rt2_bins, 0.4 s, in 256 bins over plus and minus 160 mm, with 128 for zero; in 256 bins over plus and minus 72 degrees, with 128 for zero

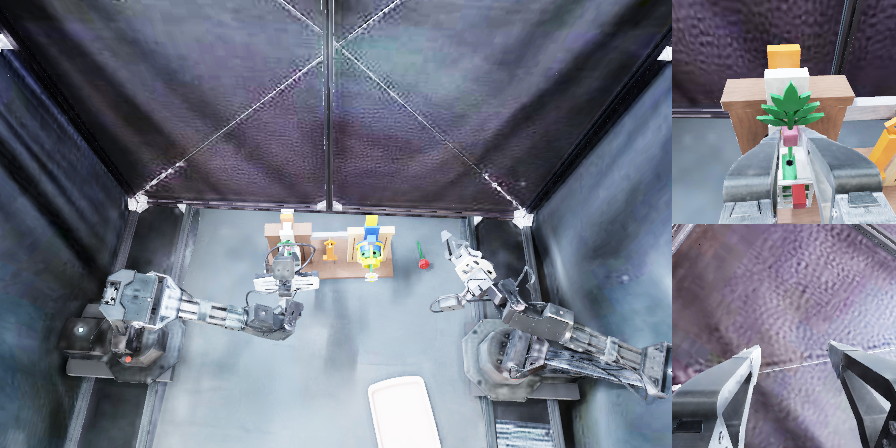R 211 -288 298, 83 47 -30, -4 60 80, 51. L 210 94 198, 97 8 -24, 8 -100 1, 12. Camera -240 -37 1267, 44 1 -90, 4 -100 1

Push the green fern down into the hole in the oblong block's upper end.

0 128 128 128 128 128 128 45 128 128 126 129 128 129 255
